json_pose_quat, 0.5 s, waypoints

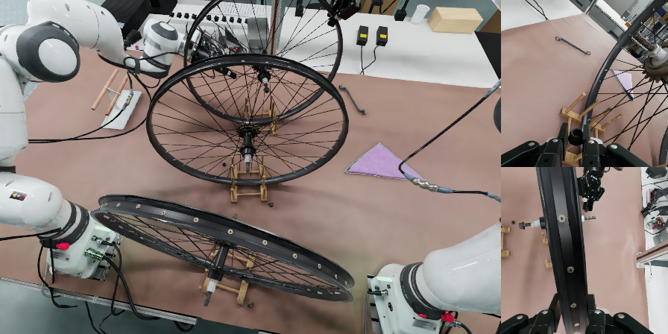R 654 -187 455, 10 40 -91, 98 10 15, 31. L 683 141 179, -5 -89 -46, -78 -25 57, 18. Camera -105 -63 839, 48 8 -87, 16 -99 0
{"right": {"position": [0.654, -0.187, 0.455], "rotation": [0.097, -0.646, -0.734, -0.185], "gripper": 0.031}, "left": {"position": [0.683, 0.141, 0.179], "rotation": [0.478, 0.763, -0.383, 0.205], "gripper": 0.018}}

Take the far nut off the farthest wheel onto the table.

{"right": {"rotation": [0.097, -0.646, -0.735, -0.185], "gripper": 0.000}, "left": {"position": [0.669, 0.145, 0.064], "rotation": [0.384, 0.632, -0.600, 0.305], "gripper": 0.000}}
